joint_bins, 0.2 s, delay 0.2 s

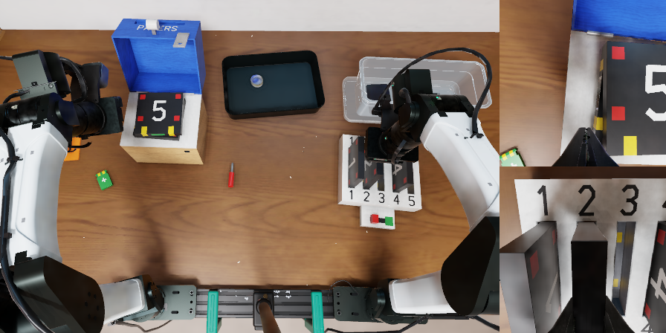R joints 1 97 71 -59 0 5, 321 -255 109, 10 -1 -99, -10 -100 0, 14. L joints 15 89 75 -49 15 8, 374 317 192, 50 -10 -86, 4 -99 14, 0. Camera 62 33 786, 32 0 -95, 1 -100 0

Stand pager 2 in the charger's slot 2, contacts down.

128 126 121 135 128 127 0 128 128 128 128 128 128 0
